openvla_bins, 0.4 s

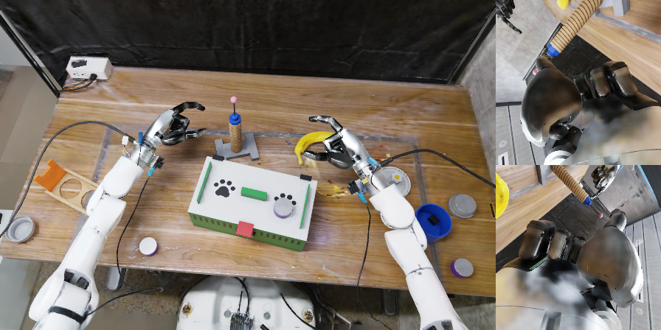R 162 -66 944, -98 -12 17, -18 89 -42, 87, tips -38 -114 241, -38 -219 240, -7 -144 142, 13 -146 137, 32 -150 128. L -129 -121 1022, 98 -4 21, -14 -84 53, 65, tips -40 133 234, -42 211 235, -12 153 144, 5 159 133, 24 162 123. Camera 1038, 0 -46 -89

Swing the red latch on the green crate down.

110 146 117 149 140 88 224 128 127 128 129 130 128 128 128 128 128 128 128 128 128 128 160 123 129 140 119 147 163 128 129 128 128 127 128 128 128 128 128 128 128 128 128 128
